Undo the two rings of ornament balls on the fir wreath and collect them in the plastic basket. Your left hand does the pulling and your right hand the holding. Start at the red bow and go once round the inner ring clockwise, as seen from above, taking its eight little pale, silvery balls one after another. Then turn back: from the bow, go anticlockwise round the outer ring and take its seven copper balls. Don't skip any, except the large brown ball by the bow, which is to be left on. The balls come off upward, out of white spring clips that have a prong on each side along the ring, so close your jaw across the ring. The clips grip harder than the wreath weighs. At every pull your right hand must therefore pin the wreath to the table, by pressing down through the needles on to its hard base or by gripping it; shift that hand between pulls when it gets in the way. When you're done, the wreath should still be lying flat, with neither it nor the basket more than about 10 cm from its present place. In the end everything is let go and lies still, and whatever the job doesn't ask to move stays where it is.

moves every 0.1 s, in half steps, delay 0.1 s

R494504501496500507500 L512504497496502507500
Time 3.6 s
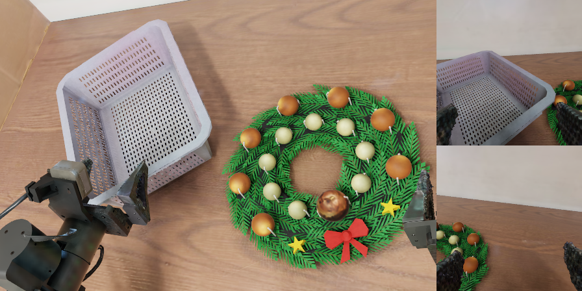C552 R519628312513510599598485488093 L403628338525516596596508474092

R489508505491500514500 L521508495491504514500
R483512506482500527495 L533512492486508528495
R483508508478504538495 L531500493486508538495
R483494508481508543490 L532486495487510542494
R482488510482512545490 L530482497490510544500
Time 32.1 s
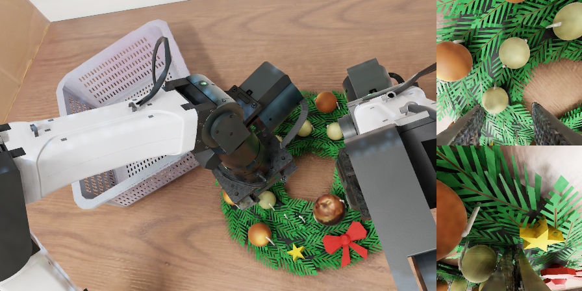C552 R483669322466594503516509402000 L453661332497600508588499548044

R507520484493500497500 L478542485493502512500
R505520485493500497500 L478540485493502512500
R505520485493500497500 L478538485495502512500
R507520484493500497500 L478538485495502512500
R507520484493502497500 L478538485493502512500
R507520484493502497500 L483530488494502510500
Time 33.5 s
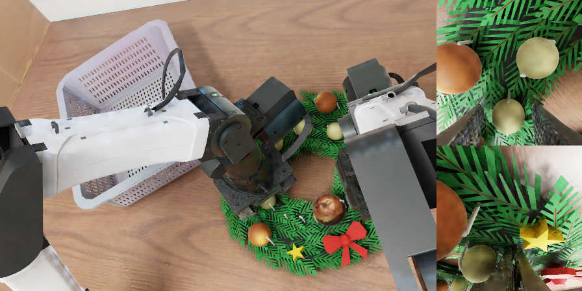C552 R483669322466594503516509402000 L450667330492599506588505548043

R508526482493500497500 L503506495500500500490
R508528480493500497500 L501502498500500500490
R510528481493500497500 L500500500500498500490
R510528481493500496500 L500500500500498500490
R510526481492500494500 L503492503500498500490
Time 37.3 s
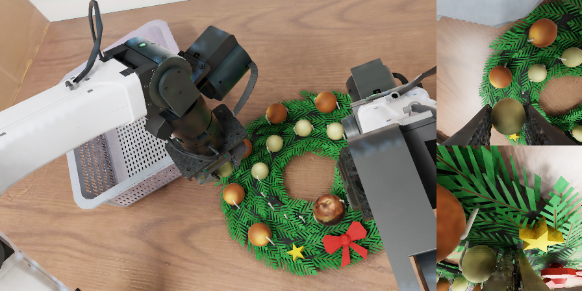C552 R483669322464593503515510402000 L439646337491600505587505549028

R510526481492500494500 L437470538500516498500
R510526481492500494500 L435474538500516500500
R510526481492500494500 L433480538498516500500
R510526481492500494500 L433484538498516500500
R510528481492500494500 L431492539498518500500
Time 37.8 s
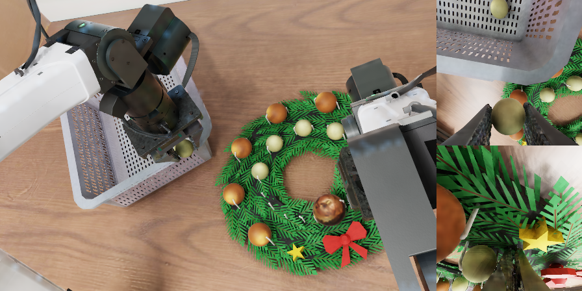C552 R483669322464593503515510402000 L423640346492600504588505547028

R510528481492500494500 L433498538498518499500
R510528481492500494500 L433508536498518499500
R510526481492500494500 L435518538498518500500
R510526481492500494500 L441536537498518500500
R510528481492500494500 L444552534496516501500
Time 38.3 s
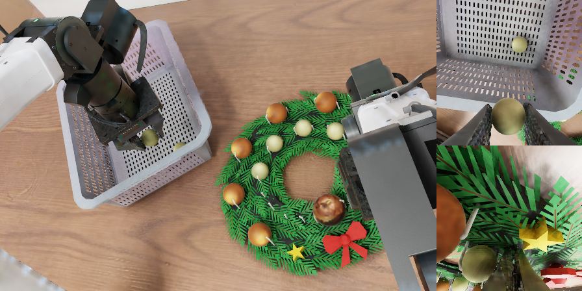C552 R483669322464593503515510402000 L410639354494600506590503544028

R510528481492500494500 L450576522490516502500
R510526481492500494500 L455596509486516503500
R510528481492500494500 L464608496482516502500
R510528481492500494500 L471610490482514502500
R510526481492500494500 L480612484484512502500
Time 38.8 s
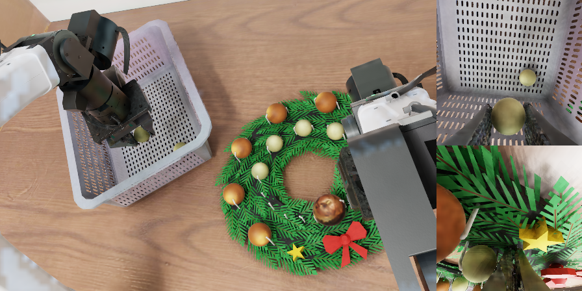C552 R483669322464593503515510402000 L401651362494599509592501540028

R510526481492500494500 L487608478484510502500
R510528481492500494500 L490588474484508502500
R510526481492500494500 L492572473486506501500
R510526481492500494500 L494562475488506501500
R510526481492500494500 L494552475488506503514
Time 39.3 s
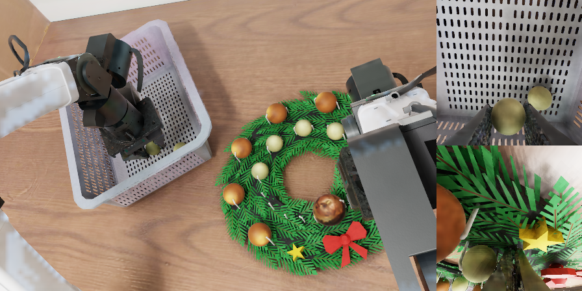C552 R483669323464593503515510402000 L400661363495599509593502537028

R510528481492500494500 L494546473486504503512
R510528481492500494500 L494530475486504503507
R510526481492500494500 L494520477488504501500
R510526481492500494500 L495498479488504501500
R510528481492500494500 L496478482490504500500
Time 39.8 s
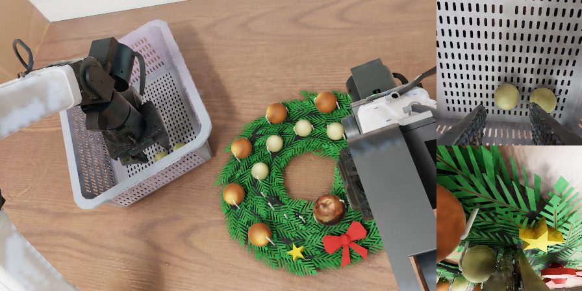C552 R483669323464593503515510402000 L399663361494600507593503537040

R510528481492500494500 L497478495
R510528481492500494500 L499484506
R510528481492500494500 L499494502
R510526481492500494500
R510526481492500494500
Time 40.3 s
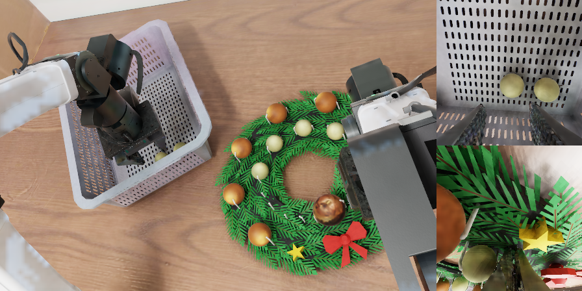C552 R483669323464593503515510402000 L399660360494600503593505537040

R510528481492500494500
R510528481492500494500
R510528481492500494500
R510526481492500494500
R510526481492500494500
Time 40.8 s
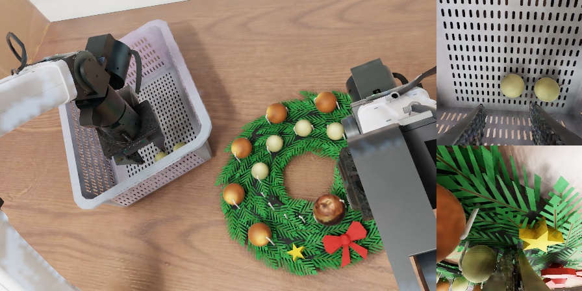C552 R483669323464593503515510402000 L399660360494600504593504535040

R510528481492500494500
R510528481492500494500
R510526481492500494500
R510526481492500494500 L505482497500504500500
R510526481492500494500 L513464495500506502500
R510528481492500494500 L528442497502512501500
R510528481492500494500 L541432501504518501500
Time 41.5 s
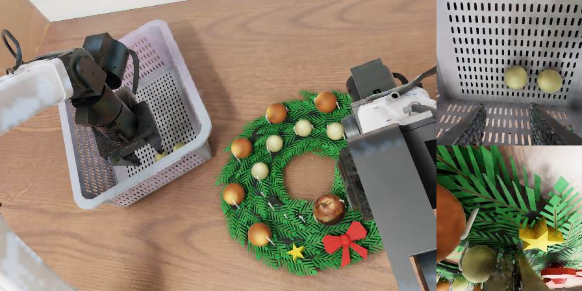C552 R483669323464593503515510402000 L399657358494600501594506534040

R510528481492500494500 L558436494504522501500
R510526481492500494500 L566444491504522501500
R510526481492500494500 L571454485502522501500
R510528481492500494500 L572458485503520503500
R510528481492500494500 L576466482503518503500
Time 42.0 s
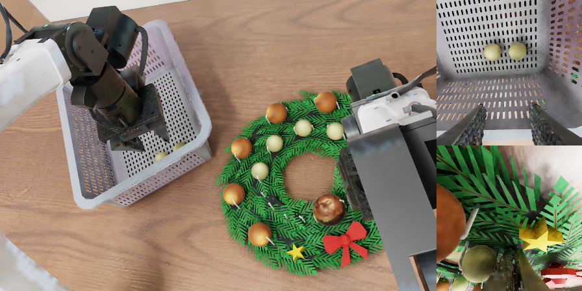C552 R483669323464593503515510402000 L410644355494600502598505520040

R510528481492500494500 L578470482505516503500
R510526481492500494500 L577478480505516503500
R510528481492500494500 L577484480503514505500
R510528481492500494500 L577494480503514505505
R510526481492500494500 L578504482503514505505
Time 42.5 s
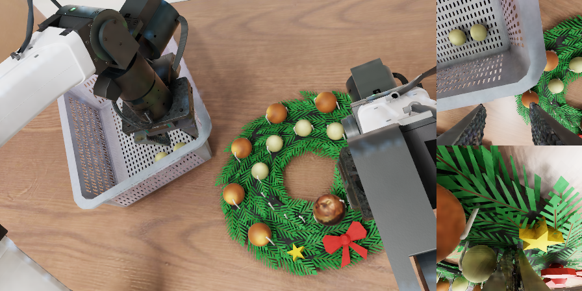C552 R483669323464593503515510402000 L427638349495600504600505504041

R510528481492500494500 L574524481500514508500
R510526481492500494500 L574540481498514511500
R510526481492500494500 L567558480496514511500
R510528481492500494500 L562568483498514511500
R510526481492500494500 L552580492500514510500
